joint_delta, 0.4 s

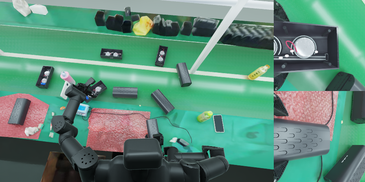R joints 156 -123 -81 -134 -58 -5 -74, 236 -113 49, 68 12 -72, 17 -99 0, 92. L joints -55 48 -57 -58 15 35 -52, 576 425 61, 31 -23 -92, -72 -69 -7, 92. Camera 79 12 1280, 39 2 -92, 5 -100 0

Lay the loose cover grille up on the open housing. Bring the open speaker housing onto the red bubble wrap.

R501500499499503497500481 L496502503498501498503475
